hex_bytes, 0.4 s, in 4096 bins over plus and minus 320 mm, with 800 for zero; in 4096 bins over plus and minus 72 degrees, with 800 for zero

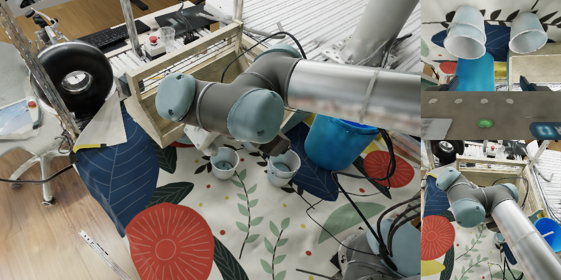R 173 534 443, 62 69 38, -54 2 84, 102. Camera 705, 1 79 61, 100 -1 0

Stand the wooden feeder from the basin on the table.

7379AC6747EA96B7B6133
